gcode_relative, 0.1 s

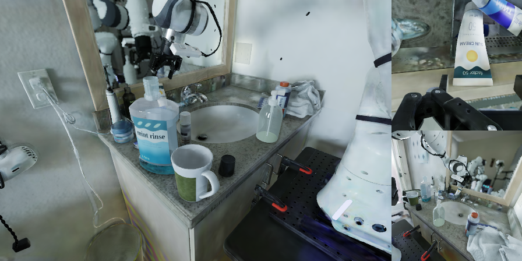R 742 44 161, 34 17 -92, 0 98 18, 83. Camera 49 535 379, 61 -61 -50, -71 -70 -1

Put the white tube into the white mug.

G91 G1 X0.0 Y0.0 Z0.0 A0.0 B0.0 C0.0 S81.7
